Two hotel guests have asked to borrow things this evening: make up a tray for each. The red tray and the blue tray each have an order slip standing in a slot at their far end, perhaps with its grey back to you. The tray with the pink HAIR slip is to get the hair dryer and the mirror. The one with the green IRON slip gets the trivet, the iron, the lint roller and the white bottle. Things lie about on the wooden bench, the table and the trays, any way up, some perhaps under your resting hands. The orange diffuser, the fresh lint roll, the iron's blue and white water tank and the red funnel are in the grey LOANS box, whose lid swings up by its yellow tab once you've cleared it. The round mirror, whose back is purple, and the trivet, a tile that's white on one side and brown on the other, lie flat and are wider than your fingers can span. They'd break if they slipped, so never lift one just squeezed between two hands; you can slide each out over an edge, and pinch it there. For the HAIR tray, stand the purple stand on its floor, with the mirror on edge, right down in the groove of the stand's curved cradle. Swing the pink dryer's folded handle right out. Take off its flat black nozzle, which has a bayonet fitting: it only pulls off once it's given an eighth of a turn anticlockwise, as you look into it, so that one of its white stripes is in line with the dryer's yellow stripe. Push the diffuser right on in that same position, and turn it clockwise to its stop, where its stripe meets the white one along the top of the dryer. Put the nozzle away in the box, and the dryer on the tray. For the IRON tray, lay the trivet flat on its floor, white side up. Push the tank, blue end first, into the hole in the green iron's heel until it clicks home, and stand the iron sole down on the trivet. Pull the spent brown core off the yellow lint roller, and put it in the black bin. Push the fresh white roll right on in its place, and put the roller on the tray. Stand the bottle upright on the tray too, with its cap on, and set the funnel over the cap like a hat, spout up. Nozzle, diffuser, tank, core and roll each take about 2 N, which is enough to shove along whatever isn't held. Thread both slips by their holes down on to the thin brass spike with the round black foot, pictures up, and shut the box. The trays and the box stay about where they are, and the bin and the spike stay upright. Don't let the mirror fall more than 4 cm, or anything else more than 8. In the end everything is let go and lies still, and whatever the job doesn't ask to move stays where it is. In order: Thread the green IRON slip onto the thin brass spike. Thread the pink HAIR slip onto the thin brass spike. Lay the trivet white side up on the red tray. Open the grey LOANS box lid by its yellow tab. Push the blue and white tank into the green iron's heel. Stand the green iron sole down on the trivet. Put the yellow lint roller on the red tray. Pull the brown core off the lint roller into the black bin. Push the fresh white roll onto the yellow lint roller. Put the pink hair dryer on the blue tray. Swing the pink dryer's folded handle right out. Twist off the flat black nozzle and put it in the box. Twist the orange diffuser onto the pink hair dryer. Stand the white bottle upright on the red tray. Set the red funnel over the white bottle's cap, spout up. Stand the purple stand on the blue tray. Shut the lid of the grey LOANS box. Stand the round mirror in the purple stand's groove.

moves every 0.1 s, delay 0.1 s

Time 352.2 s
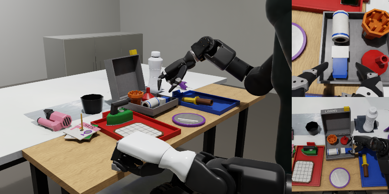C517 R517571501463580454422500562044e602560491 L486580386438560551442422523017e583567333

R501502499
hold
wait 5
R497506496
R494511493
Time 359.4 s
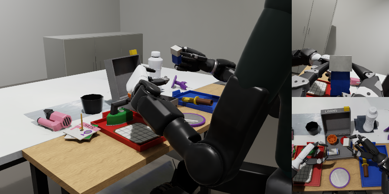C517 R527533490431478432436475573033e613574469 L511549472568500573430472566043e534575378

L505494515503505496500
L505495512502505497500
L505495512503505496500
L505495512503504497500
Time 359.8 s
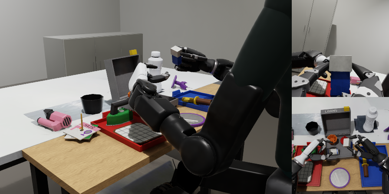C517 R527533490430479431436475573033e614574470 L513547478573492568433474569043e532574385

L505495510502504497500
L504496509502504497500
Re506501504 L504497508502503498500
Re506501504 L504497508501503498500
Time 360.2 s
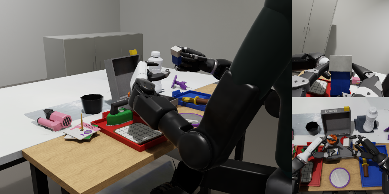C517 R527533490431478432436475573033e614574470 L513546481575486564435474571043e532573389

L505497508501504498500
L503497506501503499500
L502498503
L502499501
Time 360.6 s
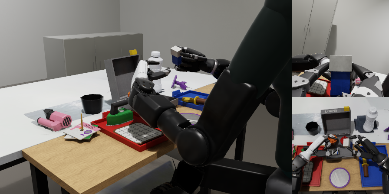C517 R527533490431478431436475573033e615574471 L514545484577484562436475573043e531572391

L502500500
L502500500
hold
hold
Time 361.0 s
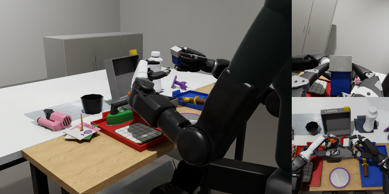C517 R527533490430478431436475573033e615574471 L515545484577484562437475573044e531572392

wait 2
L509497507
L517495513
L519494514499499500500
L515494512
L511496509
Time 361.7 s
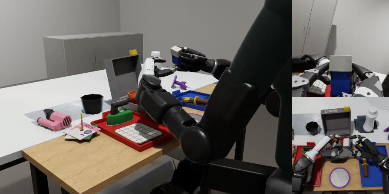C517 R527533490430478431436475573033e615574471 L521544488578485561437475574044e534572394

L508498508
L506498507
L503498505
L502498504
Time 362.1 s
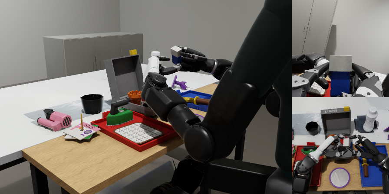C517 R527533490430478431436475573033e615574471 L524543491578485561437475574044e536573396

L502499505
L504499505
L505499505
L502499504
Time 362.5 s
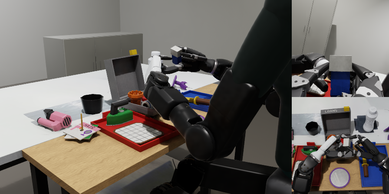C517 R527533490430478431436475573033e615574471 L526542492578485561437475574044e537573398

L500499502
L498500501
L498500501
L498500501
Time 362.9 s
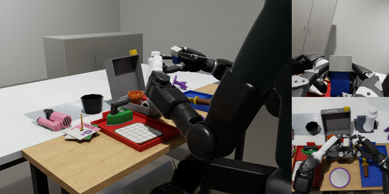C517 R527533490430478431436475573033e615574471 L527542493578484561437475574044e538573398

L498500501
hold
hold
hold
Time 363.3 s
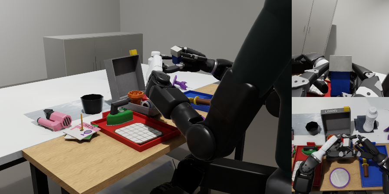C517 R527533490430478431436475573033e615574471 L527542493577485562437475573044e538573398

L499500500500500500460
L499500500500500500460
L499500500500500500480
L499500500500500500480
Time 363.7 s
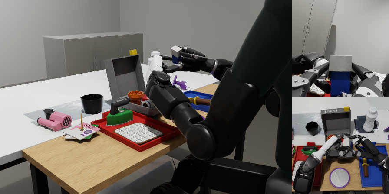C517 R527533490430478432436475573033e615574471 L527542493577485562437475573027e538573398

L499500500500500500480
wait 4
R500500500500500500521
R500500500500500500521
R500500500500500500515
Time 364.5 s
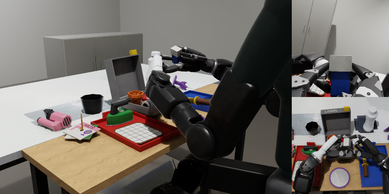C517 R527533491430478432436475573037e615574471 L527542493577485562437475573027e538573398

R500500500500500500505
hold
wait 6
R510503509500500500508
R520506519500501500508
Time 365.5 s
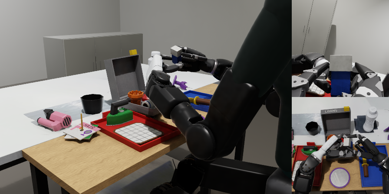C517 R528533491431478431436475573044e616574472 L527542493577485561437475573027e537572398

R525507520495500499505
R526506515490499498500
R520506507486497497500 L504494501504501507490
R515505502483496497500 L507488502507501514490
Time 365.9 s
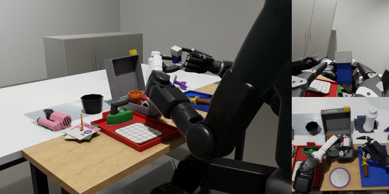C517 R536534496432471433435482574047e621575473 L527542493578485561437474573026e537572399

R512505499482496497500 L508487503508502517490
R511505499481496498500 L507489503509502517490
R511505498481496498500 L506492504509501517490
R511506498481496498500e517504491 L506494504508502517490
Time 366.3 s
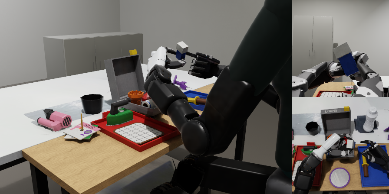C517 R541535497435457437430503571047e625577469 L530538494581496559447452570026e534571400

R511506498481496498500e521504494 L507494504508502517490e481491501
R511511497482495496500 L506495504508502517490e478490500
R513510498482496496500 L507497503508502518490
R513509498482496497500 L506497503508502518490
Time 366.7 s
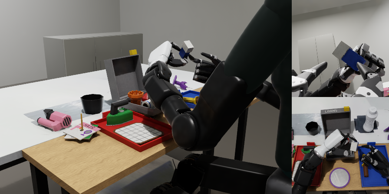C517 R545536497438442448426523563047e631578465 L533536496581507558461434564027e526567400

R513512497483495496500 L506502501506503521490
R513515498483496495500 L505503501506503522490
R513516497483496495500 L505501502507502521490
R514516496483495496500e532497503 L506500503507502520490
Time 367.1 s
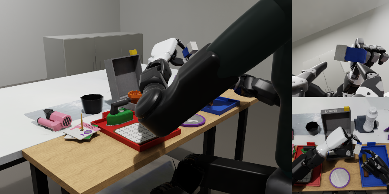C517 R550538496440430462423539550047e642578465 L536536497579520558480419555026e506553397

R513516496483495496500e530496503 L506498503507502518490
R514516498484496496500 L506497503508503518490e484475509
R514515498483496496500 L506497503508503517490e485475509
R513515497482495496500e525495499 L506497503508502518490
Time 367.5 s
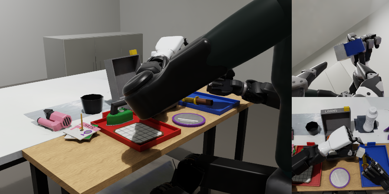C517 R555543496440424476421552532047e651577465 L539536498574533559503411546026e500545400

R513517495483495496500e525494501 L506497504508501518490
R514518496483495496500 L506497504508501517490
R514519497483496497500 L507497503509502516490e490476510
R513520496482496497500 L507497503509502516490e488473510
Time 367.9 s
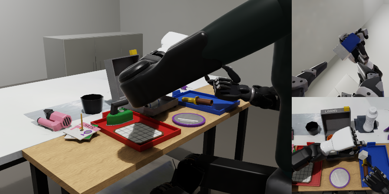C517 R559548495439421493421560512048e660576464 L541537499565544562526410536027e497539403

R512524496482495496500e522492504 L507500503508502518490
R512525496485495496500e521491508 L506498503508502515490
R510520499491497497500 L504497502505502510490e494481508
R505510501496499498500 L506499502506502511490e494479509
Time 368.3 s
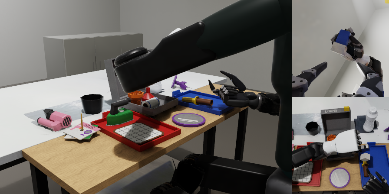C517 R563556494436423507423563492048e666573465 L544538500556550566545415526027e494532406

R502504500e507494514 L507501503508502516490
R501500500e507493519 L508502503509502517490
L508503503508502515490
R500497502 L506501502505501509490e498487507
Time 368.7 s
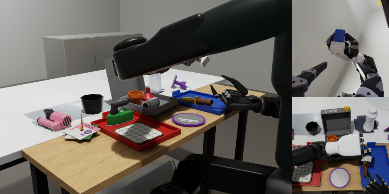C517 R564559493434425510425565489048e669571468 L546539501546555570563424517027e493526408

R499497501e502494517 L505501502503501507490e498488506
R499498499e504492521 L505502501503502508490
L504503502504501508490
R501499502 L505505502504501507490
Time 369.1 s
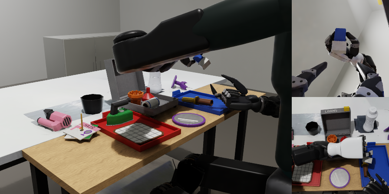C517 R564559493435425508424564489048e670570472 L547541502541556572572431513027e492523410

Re502493517 L505505501503501506490
Re502493516 L504502501502500503490
L502499501
L502499501
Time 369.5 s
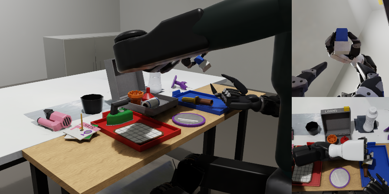C517 R564559493435425508424564489048e671569475 L548542502538556574576435510027e493523411

hold
hold
hold
hold
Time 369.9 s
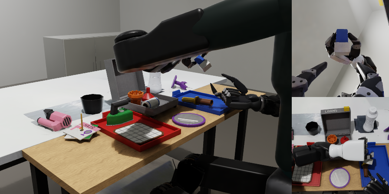C517 R565558494435425509424564490048e671568476 L548542502538556574576436510027e493523411

hold
hold
R489490502
R477480503
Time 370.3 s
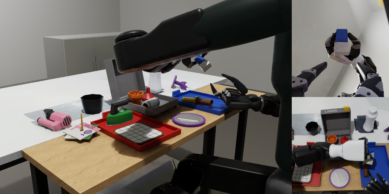C517 R564558494435425509424565490048e670568477 L548542502537556574576436510027e493523411

R476475503
R480475501e483500517
R485480501e487498516
R487483500
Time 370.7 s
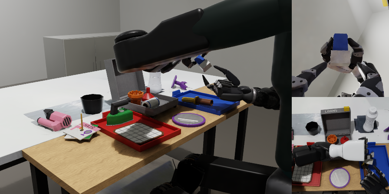C517 R556550495435424510424564490048e665569481 L548542502537556574576436510027e493523411

R493491501
R497496500
hold
hold
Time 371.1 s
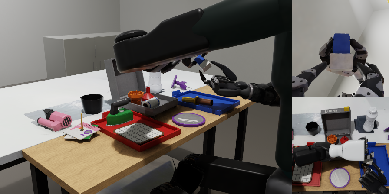C517 R554547495436424509423564490048e663569483 L548542502537556574576436510027e493523411

hold
R499501500501500499460
R499500500501500500460
R500500500500500500473
R500500500500500500473
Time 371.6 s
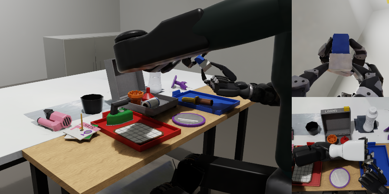C517 R554547495435424509424564490033e663569483 L548542502537556574576436510027e493523411

R500500500501500500473
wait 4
L500500500500501500521
L500500500500501500521
L500500500500500500512
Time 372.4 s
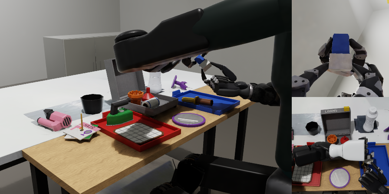C517 R554547495435424508424564490033e663569483 L548542502537555574576436510030e493523411

hold
hold
hold
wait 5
R500497504507501499490 L490497490500500500528
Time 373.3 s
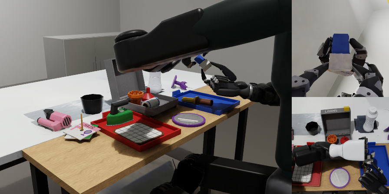C517 R554547495435424508424564490033e663568484 L548542502537555574576436510036e493523410

R500494507515503497490 L481494480500500500528
R499494510518505497490 L471497476497497497513
R500494512519505497490 L468502477495494494500
R499497511519504497490 L471507480492490492500
